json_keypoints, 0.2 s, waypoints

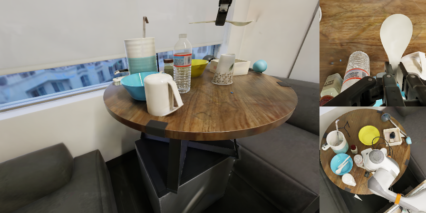R 424 148 220, 9 9 -99, -56 83 2, 12. Camera 205 489 191, 74 -48 -48, -57 -82 -7
{"arm": {"points": [413.2, 137.0, 339.1, 433.3, 134.3, 219.7, 415.4, 161.0, 220.4]}}

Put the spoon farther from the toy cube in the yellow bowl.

{"arm": {"points": [485.3, 93.7, 352.4, 511.4, 101.1, 235.1, 498.8, 116.8, 235.0]}}
